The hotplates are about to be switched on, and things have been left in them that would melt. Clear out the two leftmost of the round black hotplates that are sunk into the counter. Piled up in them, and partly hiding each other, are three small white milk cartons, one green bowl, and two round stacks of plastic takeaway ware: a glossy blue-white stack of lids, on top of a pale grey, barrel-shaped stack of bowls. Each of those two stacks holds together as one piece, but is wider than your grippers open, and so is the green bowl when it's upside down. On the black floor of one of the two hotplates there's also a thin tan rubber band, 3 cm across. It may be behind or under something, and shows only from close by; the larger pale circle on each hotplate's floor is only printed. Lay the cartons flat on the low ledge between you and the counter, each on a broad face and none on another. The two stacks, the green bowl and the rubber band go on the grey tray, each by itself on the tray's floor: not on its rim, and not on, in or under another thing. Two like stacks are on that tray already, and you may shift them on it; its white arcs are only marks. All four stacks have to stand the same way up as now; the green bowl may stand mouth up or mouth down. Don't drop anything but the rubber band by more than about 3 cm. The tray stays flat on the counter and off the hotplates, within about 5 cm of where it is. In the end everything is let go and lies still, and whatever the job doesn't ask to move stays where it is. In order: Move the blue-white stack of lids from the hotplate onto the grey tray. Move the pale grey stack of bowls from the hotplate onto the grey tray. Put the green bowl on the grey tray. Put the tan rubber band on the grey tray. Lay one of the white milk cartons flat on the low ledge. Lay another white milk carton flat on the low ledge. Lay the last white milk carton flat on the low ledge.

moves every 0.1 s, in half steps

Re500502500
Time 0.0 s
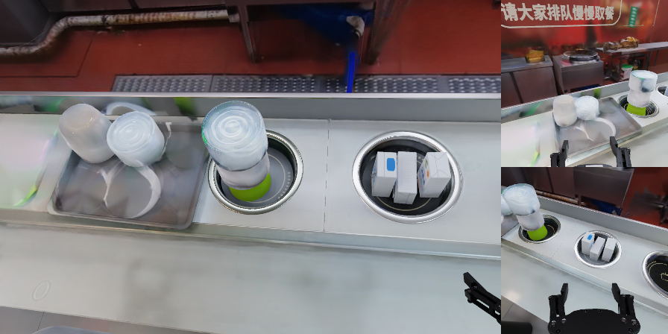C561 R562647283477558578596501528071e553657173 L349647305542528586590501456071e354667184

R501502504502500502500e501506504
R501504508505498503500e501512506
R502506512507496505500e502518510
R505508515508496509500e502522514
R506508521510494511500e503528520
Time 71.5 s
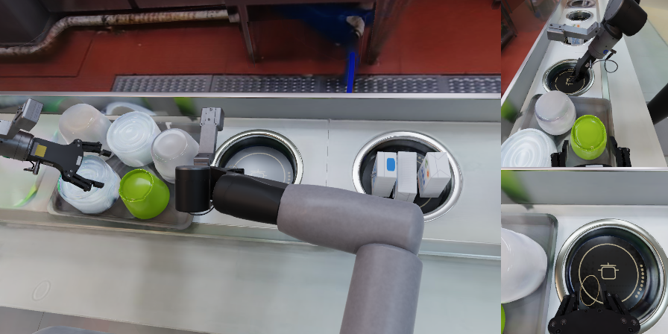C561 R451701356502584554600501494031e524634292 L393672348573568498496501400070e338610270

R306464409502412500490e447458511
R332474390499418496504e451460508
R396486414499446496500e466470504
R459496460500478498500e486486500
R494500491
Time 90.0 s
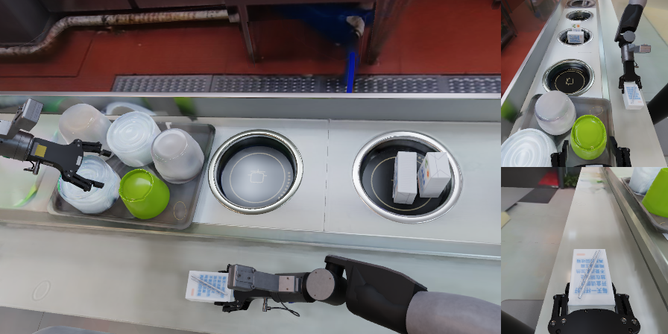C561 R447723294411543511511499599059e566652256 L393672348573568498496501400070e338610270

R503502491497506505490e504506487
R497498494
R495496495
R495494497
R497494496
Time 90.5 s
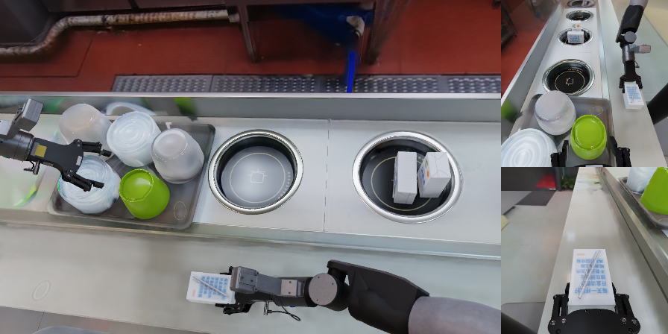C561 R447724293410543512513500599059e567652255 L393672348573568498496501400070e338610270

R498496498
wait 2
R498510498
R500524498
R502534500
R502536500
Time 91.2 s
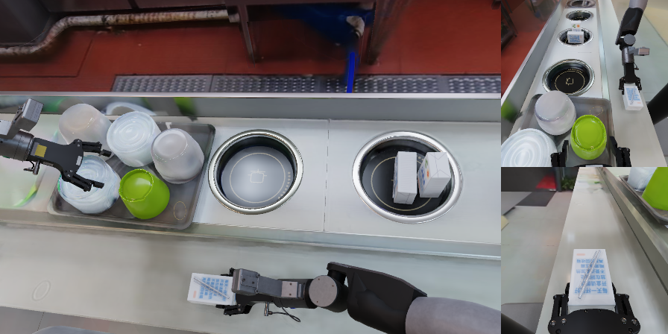C561 R447727293410542512513500599059e566654256 L393672348573568498496501400070e338610270

R500534500
R500534500
R502532500
R502526498
R502518498
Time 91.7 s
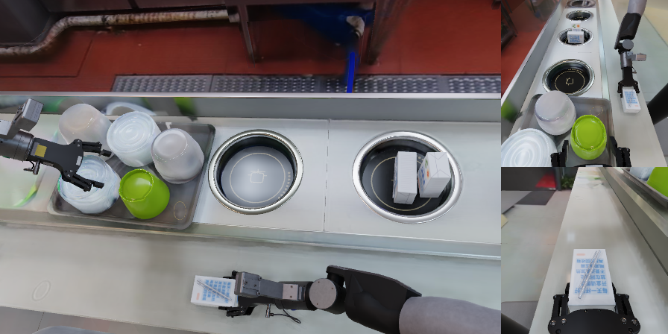C561 R447734293410542512513500599059e564657257 L393672348573568498496501400070e338610270

R500510500498500500514
R500506500500500500513
R502504500500500498509
R504506499
R502506500
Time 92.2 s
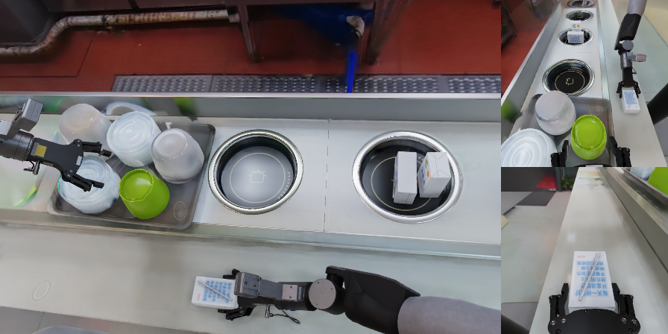C561 R446734293410542512513500599069e564657257 L393672348573568498496501400070e338610270

R504506499
R504504499
R506492499
R510480500
R510472498
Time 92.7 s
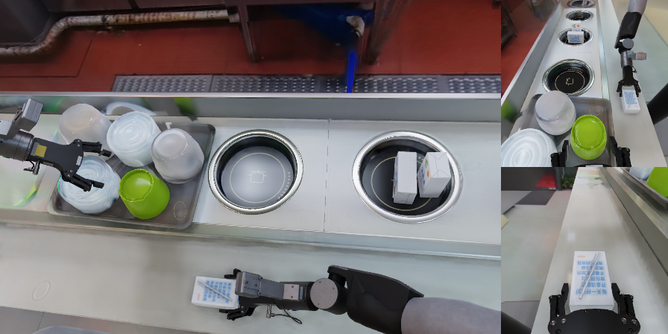C561 R448732293410542512513500599069e565656256 L393672348573568498496501400070e338610270

R510470500
R510468500
R510468500
R510470500
R510470500
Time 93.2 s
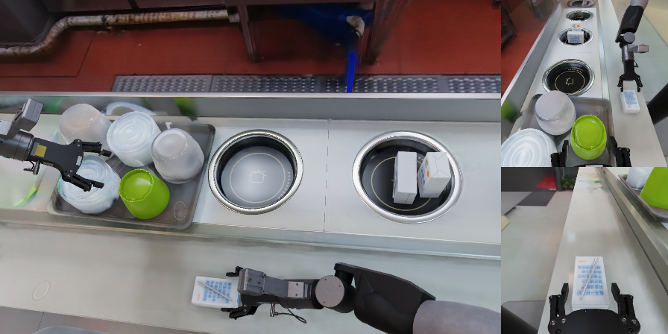C561 R450725292410543512513500599069e568652253 L393672348573568498496501400070e338610270

R506480501
R508482501500500498500
R512478498499498494500
R516470499501500492500
R516470501501500492500
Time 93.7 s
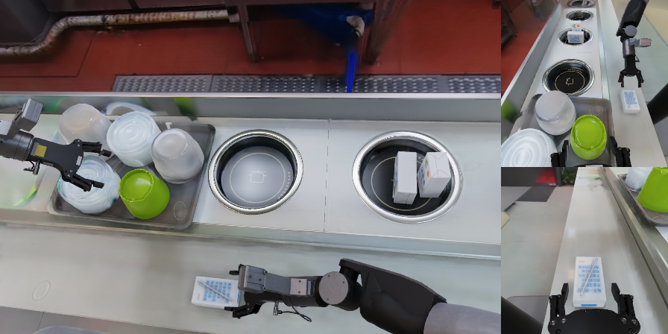C561 R453720292412547511513501599069e570648249 L393672348573568498496501400070e338610270

R516470499501500492500
R514470500501500492500
R514470500499500492500
R514470500499500492500
R508480501
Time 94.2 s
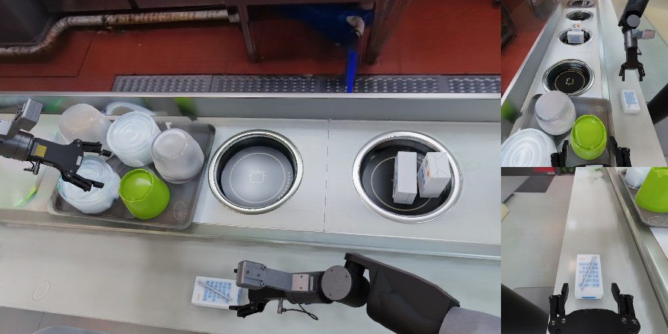C561 R457714292416553511513501599069e573643244 L393672348573568498496501400070e338610270

R508480501501500496500
R514478498501500492500
R516470499501500492500
R514470500501500492500
R514472500501500492500
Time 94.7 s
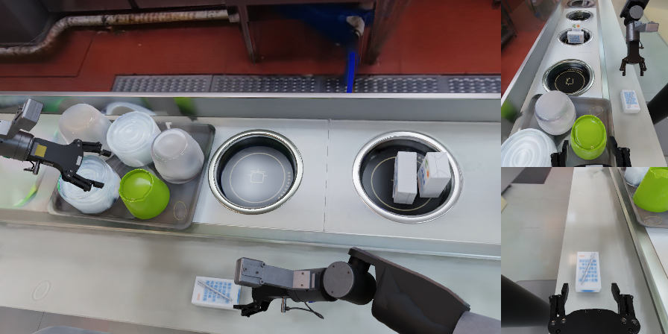C561 R461709291420559510513500599069e574640240 L393672348573568498496501400070e338610270

R514470500501498492500
R516470499499498492500
R514470502501500492500
R514472502501500492500
R514470498501500492500
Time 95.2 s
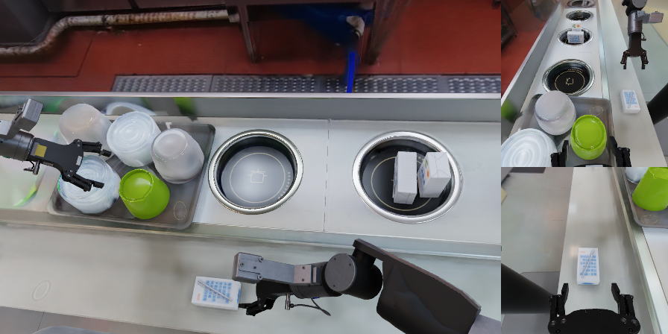C561 R465703291425566509513501599069e575637237 L393672348573568498496501400070e338610270

R516470499501500492500
R514470500501500492500
R514472502501500492500
R514472500501500492500
R516472499501500492500
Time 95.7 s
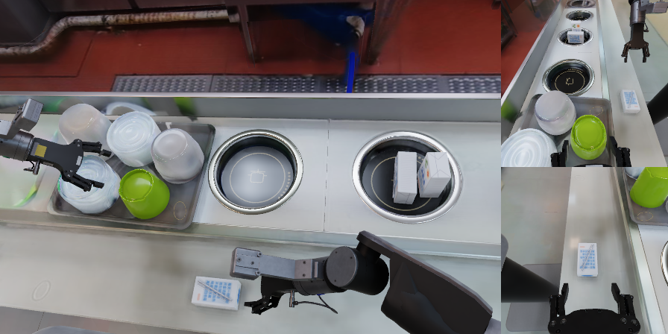C561 R469697290430571509513501599069e576635234 L393672348573568498496501400070e338610270

R514470498501500492500
R508480501
R508482501501498494500
R514478498499498492500
R514472500501500492500
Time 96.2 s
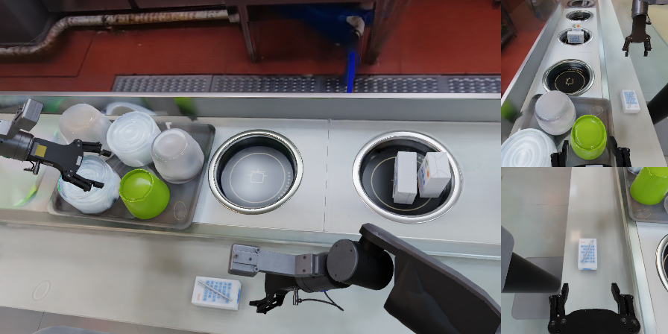C561 R472691290435576508513501599069e576634233 L393672348573568498496501400070e338610270

R514472500501500492500
R514472498501500492500
R514472500501500492500
R514472500500500490500
R514472500500500490500
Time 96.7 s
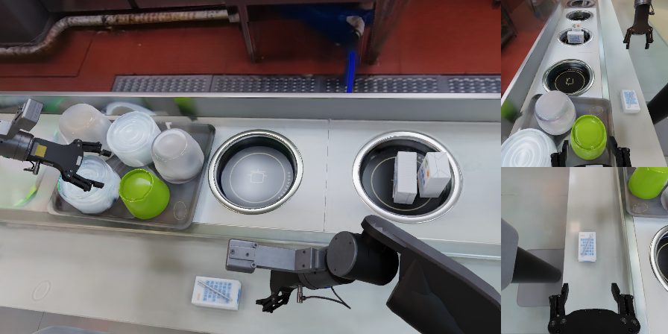C561 R476685289442581507513501599069e576632233 L393672348573568498496501400070e338610270

R514470500501498492500
R514472500501498492500
R517472503501500492500
R514472502501500492500
R514472502501500492500
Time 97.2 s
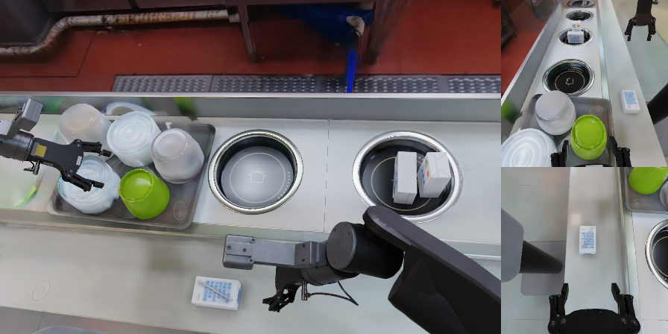C561 R480679288448585506513501599069e576630234 L393672348573568498496501400070e338610270

R514472502500500490500
R516472501500500490500
R514472502501500492500
R509482503
R503492504
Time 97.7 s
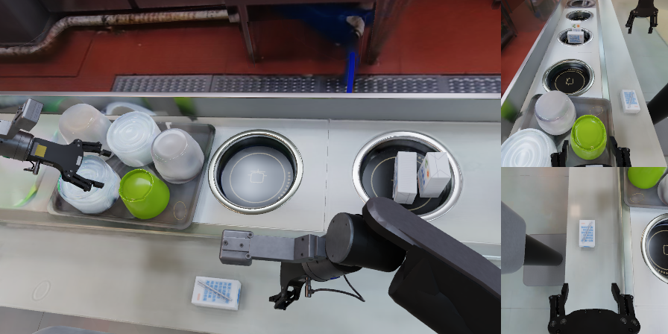C561 R483674288454588506513500599069e575627236 L393672348573568498496501400070e338610270

hold
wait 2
R501502506e499496506
R504510524497500496500e495490519
R512524547495500495500e490482538
R521540565494500491500e484474551
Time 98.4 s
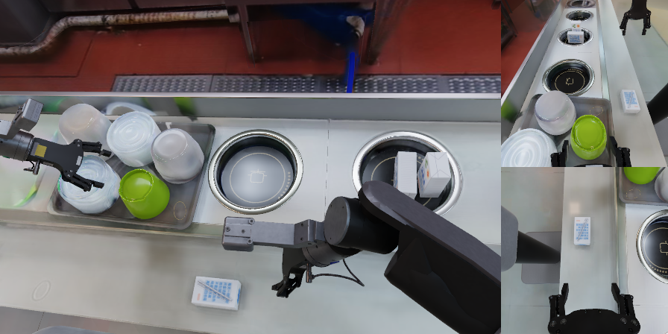C561 R485677295456590505513501599069e573624241 L393672348573568498496501400070e338610270

R536558583493500483500e476468563
R554574594492500475500e466460575
R578586603492502467500e456454576
R607590606495502458500e448450576
R633582608498502452500e441448571
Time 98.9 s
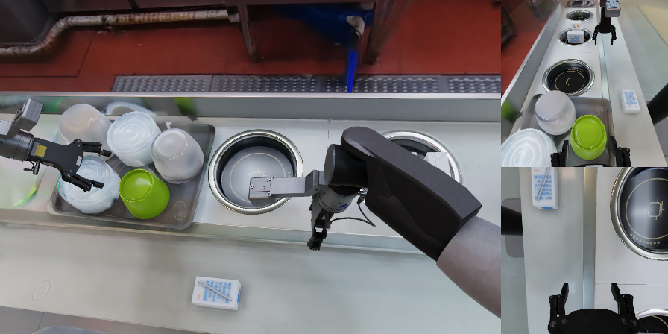C561 R505696320483598501514502599069e564614258 L393672348573568498496501400070e338610270

R657562604501502445500e436448565
R675532599505500442500e433450558
R675498590505500442500e433454548
R665470580505500446500e438460539
R639454568506498452500e444466530
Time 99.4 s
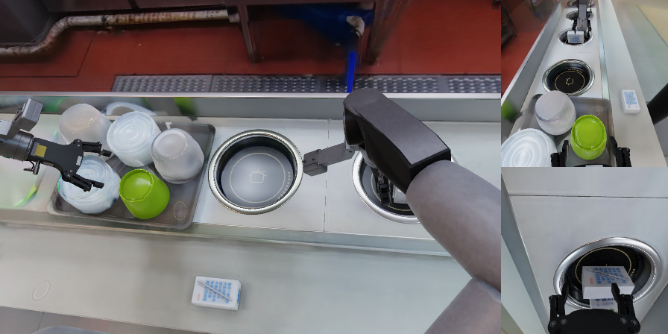C561 R546699343530595505511491599069e549604270 L393672348573568498496501400070e338610270

R608452551506498463500e457476519
R564464530502498477500e473486511
R524486510501500492500e487490504
R504500499e488492504
R501504496e490492502
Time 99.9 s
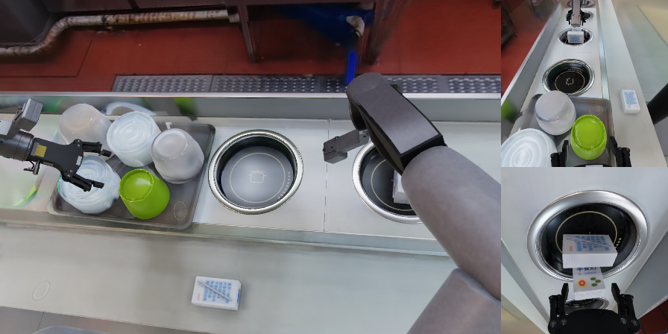C561 R557693349543590507509488599069e545602272 L393672348573568498496501400070e338610270

R502504498e490492502
R502504498e490492502
R502504498e490492502
Re490492502
Re490492502
Re490492502
Re490492502
Re490490502
Re490490502
R508508501492500501500
R516516501486502502500
R521520505484502501500
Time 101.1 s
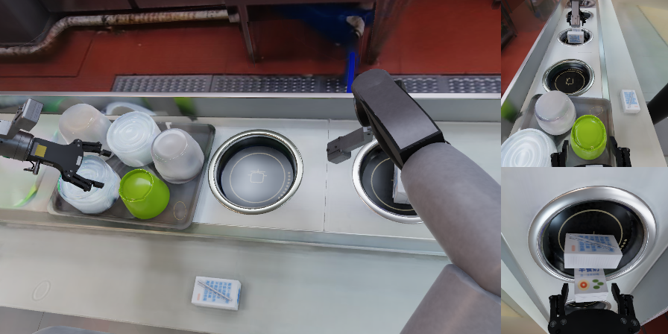C561 R560695349542591501509494599069e544604274 L393672348573568498496501400070e338610270

R521520505484502501500e500548526
R513514504490502500500e511544514
R509518503
R516518499
R524518498
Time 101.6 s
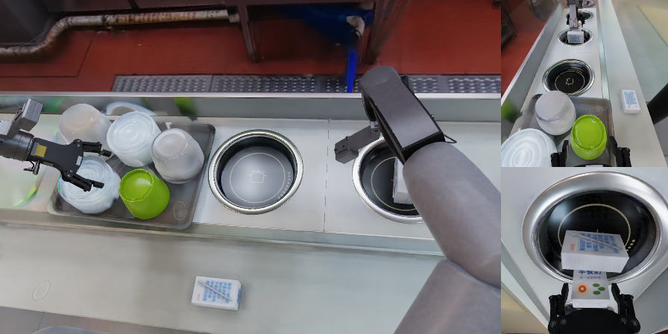C561 R564699349542591495510501600069e545612277 L393672348573568498496501400070e338610270

R524518498e521524492
R524518498e521526492
R518522497
R520518497
R512508500
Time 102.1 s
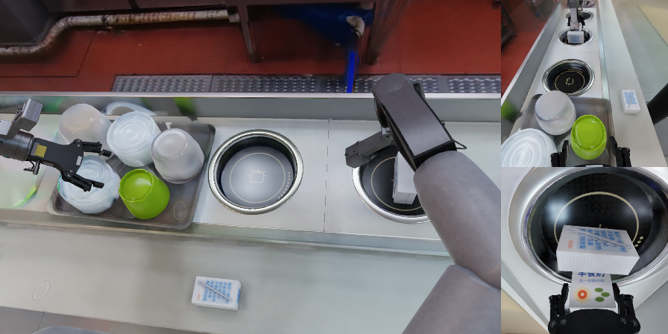C561 R569704348542591495510501600069e548616277 L393672348573568498496501400070e338610270

R504502501
hold
hold
hold
R500498502502500500481
R500498502502500500481
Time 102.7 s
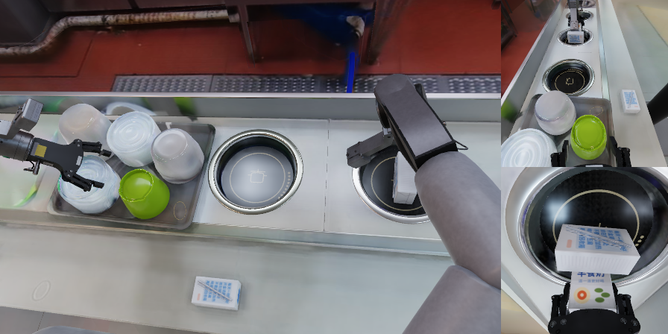C561 R570704348542591496510500599061e549616276 L393672348573568498496501400070e338610270

R500498500500500500488
R500498500500500500493
R500498500500500500493
R500498500500500500493
R500486498502500502490
R500474498504500501490
R500468498506500499490
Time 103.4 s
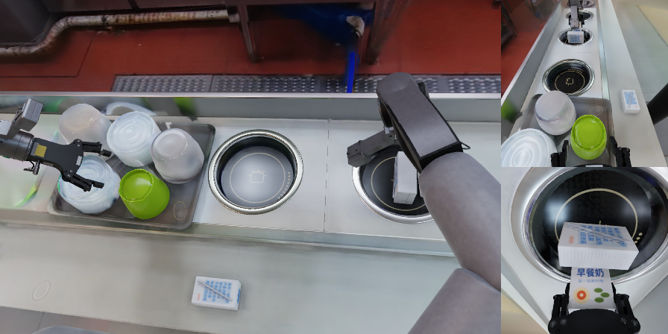C561 R569701348542591497510499599058e550615275 L393672348573568498496501400070e338610270

R500468500506500499490
R502468498506500499504e517492481
R504468497e517492481
R497472496506500501490
R497470496510500498490
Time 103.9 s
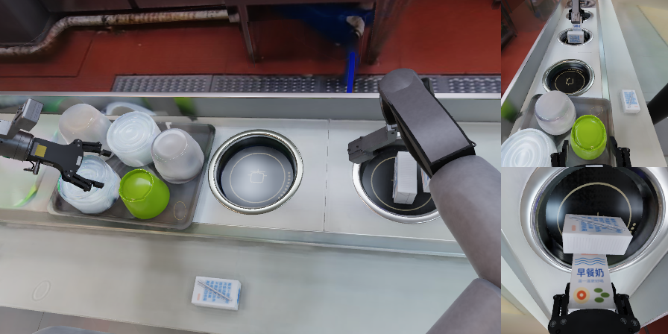C561 R569694347543591501510494599058e553612270 L393672348573568498496501400070e338610270

R499468494510500500490
R499468492510500500490
R501468494510500498504
R501468494510498498500
R501468494510500498490
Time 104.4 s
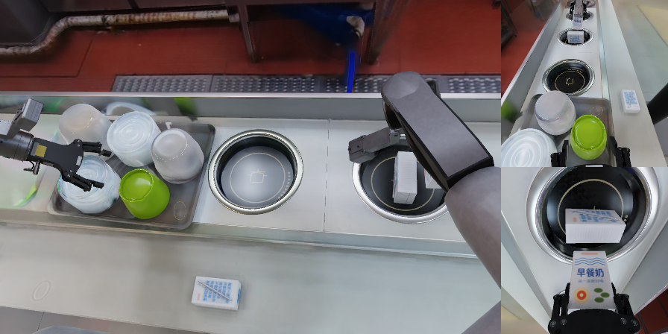C561 R569687345543590508510486599058e557608264 L393672348573568498496501400070e338610270

R501470494510500498490
R500482498
R500492500502500500504
hold
R502498502500500500490
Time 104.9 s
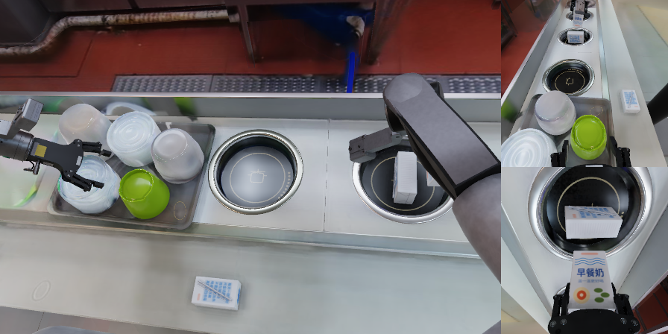C561 R569684344543590511510483598058e559607261 L393672348573568498496501400070e338610270

R502498502
hold
R500500500502500500504
hold
R500500500500500500490
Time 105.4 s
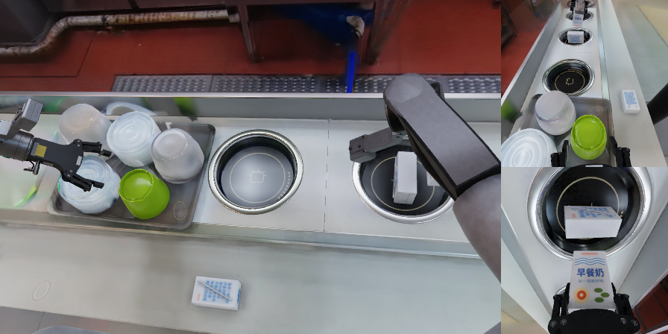C561 R569684344543589511510483598058e559607261 L393672348573568498496501400070e338610270

hold
hold
R500502500500500500504
hold
R472498505498490502490e496494503
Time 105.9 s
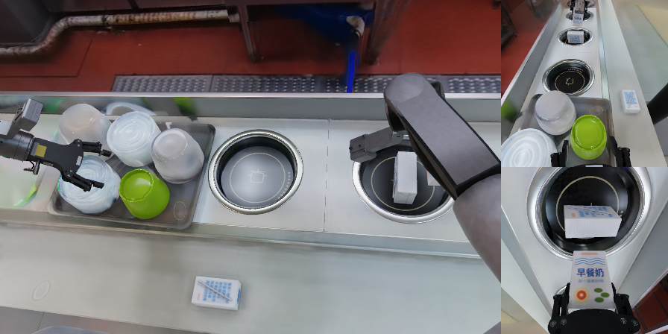C561 R569684344543590511509483598058e558606261 L393672348573568498496501400070e338610270

R400488509493466509490e483478507
R312474503487436516504e465456510
R251464479481414517500e451438510
R234466437476404516490e440430506
R255476391471404511490e437428498
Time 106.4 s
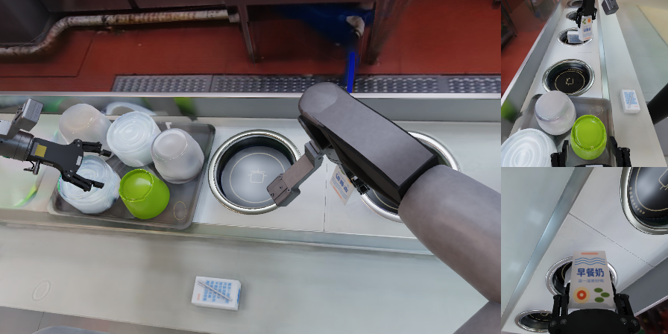C561 R516680335519597514449498586058e549595263 L393672348573568498496501400070e338610270

R303486365470412505504e438434492
R365496372474432502500e450448490
R427498415484460499490e468466491
R474498464494484499490e485486496
R495498493500496500504
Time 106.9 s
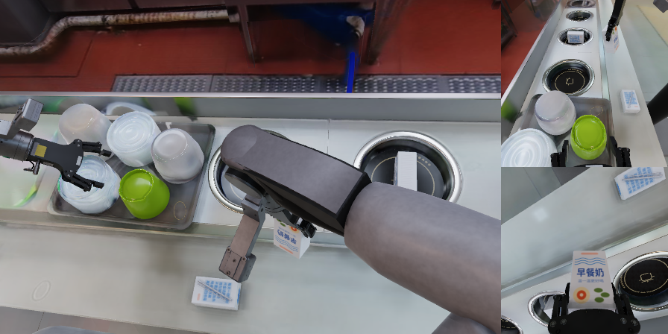C561 R492679314513599505419508558058e540585261 L393672348573568498496501400070e338610270

hold
R500498500500500500490
hold
hold
R495506497498500502504e503504504
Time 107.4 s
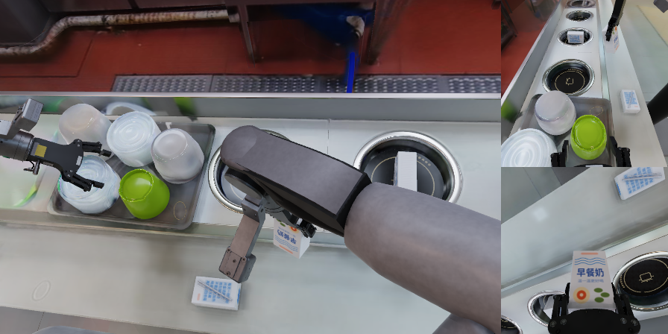C561 R492679314513599505419508558058e540586262 L393672348573568498496501400070e338610270

R486522490492500512500e516518510
R474546480484502525490e533540517
R464566469478508538490e550562520
R455578459473512547490e562580518
R449584450469516556504e567598513
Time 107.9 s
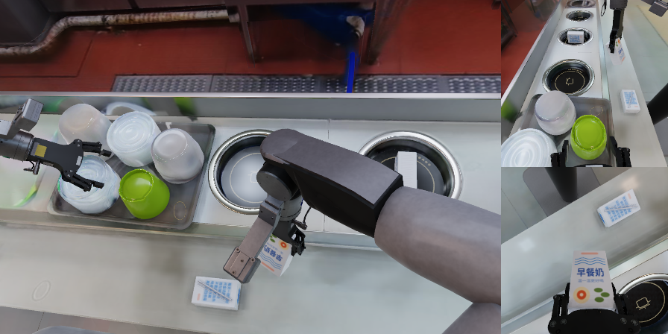C561 R483692308483598490422493562058e550599264 L393672348573568498496501400070e338610270

R446584442463524561500e571610502
R452578441462532561490e571618486
R459568446463538561490e570618468
R472562452465546559490e564612449
R487556458464552553490e558602432
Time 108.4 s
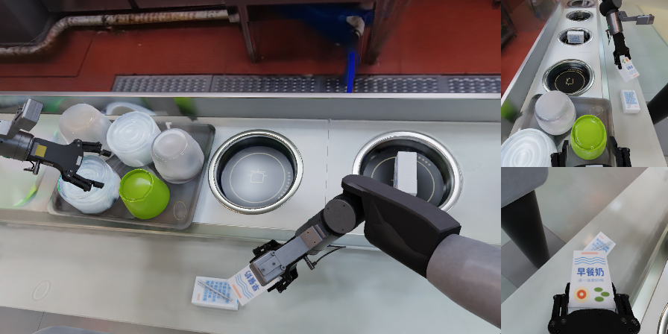C561 R473709296431570480454480587058e566625257 L393672348573568498496501400070e338610270

R504554461465554546504e548588421
R519550468470554537500e539568416
R534548472472554529490e531550416
R538542475475550522490e521534421
R539538477480540515504e515522435
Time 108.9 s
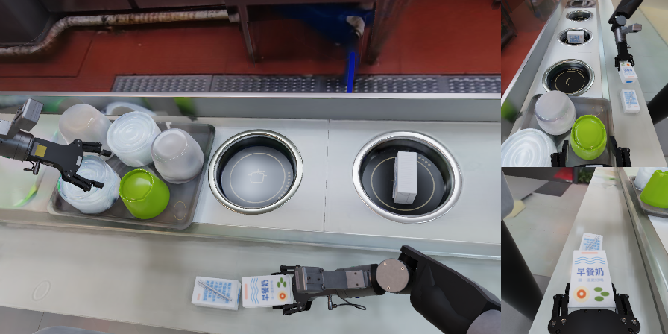C561 R479720291411545504502495600058e575639239 L393672348573568498496501400070e338610270

R531528481486530511500e508512452
R520516487491518508490e505506471
R507506493497508505490e502502488
R500500498500502502504
hold
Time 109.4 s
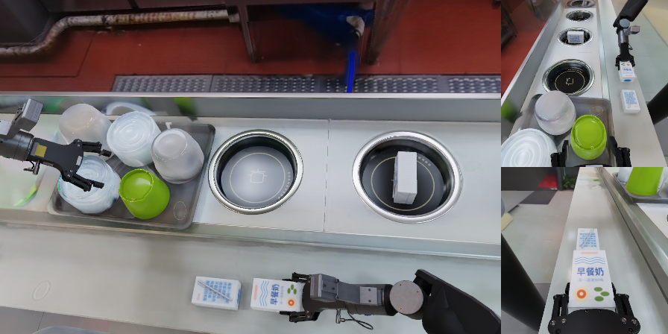C561 R483723288410542512513500599058e576640233 L393672348573568498496501400070e338610270

R498498500500500500490
hold
R498498500500500500504
hold
R498498500500500500490
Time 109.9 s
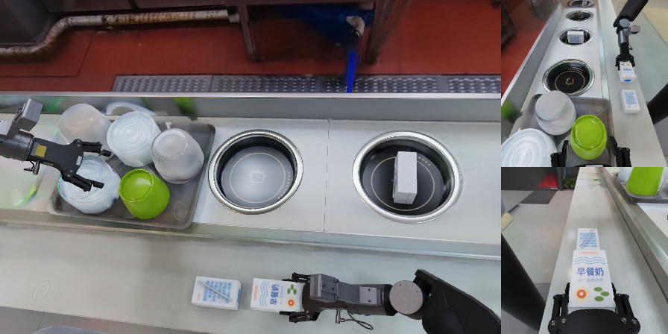C561 R483723288410542512513500599058e576640233 L393672348573568498496501400070e338610270

hold
R500498500500500500504
hold
R500500500500500500490
hold
